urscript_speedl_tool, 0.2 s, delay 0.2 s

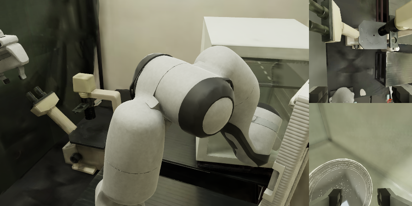R 396 572 752, 63 68 37, 55 -5 -84, 43. L -514 365 829, 33 94 -11, 89 -35 -31, 78. Camera 847, 0 49 87, 100 0 0

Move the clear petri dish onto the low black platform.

speedl(in_tool([-0.023, 0.002, -0.023, 0.01, -0.05, 0.02]), a=5) # right
rq_move(115) # right
speedl(in_tool([0.000, 0.000, 0.000, 0.00, 0.00, 0.00]), a=5) # left
rq_move(0) # left
